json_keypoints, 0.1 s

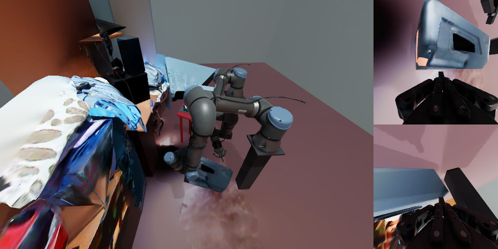R 164 164 172, -26 79 -56, -94 -7 33, 0. L 454 272 158, -46 -7 -89, -84 35 41, 0. Camera 501 827 1183, -3 -75 -66, -100 5 0
{"right": {"points": [194.7, 69.4, 239.2, 173.5, 164.3, 168.2, 154.3, 162.9, 175.0]}, "left": {"points": [508.9, 280.2, 264.1, 445.5, 275.4, 161.8, 462.4, 268.4, 153.6]}}

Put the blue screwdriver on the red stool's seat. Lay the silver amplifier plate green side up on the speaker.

{"right": {"points": [219.0, 75.0, 286.5, 196.9, 163.6, 206.6, 163.5, 156.2, 215.4]}, "left": {"points": [497.9, 301.5, 292.0, 431.6, 278.9, 192.2, 470.8, 267.4, 178.1]}}
